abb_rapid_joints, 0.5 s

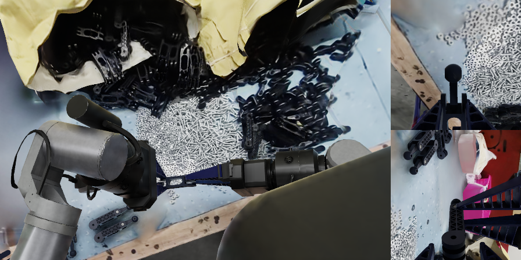R joints -2 -18 17 -76 77 -53 -111, 298 -6 130, 28 91 -31, 9 29 95, 40. L joints -32 22 -29 -87 49 89 -20, 317 52 120, -9 -30 -95, 96 -30 0, 20. Camera 126 56 998, 29 -11 -95, -36 -93 0
T_ROB_R: MoveAbsJ [-2.0,-17.9,16.8,-76.2,76.9,-53.0,-111.4], vmax, fine, tool0;
T_ROB_R: g_MoveTo 39.9;
T_ROB_L: MoveAbsJ [-32.2,21.9,-28.8,-87.4,49.0,88.5,-20.2], vmax, fine, tool0;
T_ROB_L: g_MoveTo 20.4;

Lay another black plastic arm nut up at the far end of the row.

T_ROB_R: MoveAbsJ [-2.0,-19.6,19.0,-78.4,77.0,-50.7,-86.8], vmax, fine, tool0;
T_ROB_R: g_MoveTo 40.3;
T_ROB_L: MoveAbsJ [-32.5,22.7,-29.6,-87.7,49.5,88.1,-20.6], vmax, fine, tool0;
T_ROB_L: g_MoveTo 9.0;
